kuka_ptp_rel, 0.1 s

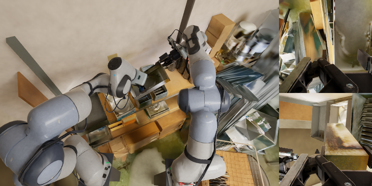R joints 12 37 -21 -70 60 75 140, 636 -83 340, -31 77 -56, 36 -45 -82, 69. L joints -41 -24 13 -143 -13 146 48, 448 11 346, 29 -39 -88, 90 41 12, 60. Camera -84 13 1117, 53 2 -85, 8 -100 2

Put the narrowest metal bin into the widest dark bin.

R: PTP_REL {A1 0.01, A2 -0.17, A3 0.08, A4 -0.21, A5 -0.06, A6 0.21, A7 0.00}
R: GRIP(28.7)
L: PTP_REL {A1 0.06, A2 -0.01, A3 -0.07, A4 -0.01, A5 -0.09, A6 0.00, A7 -0.06}
L: GRIP(60.1)
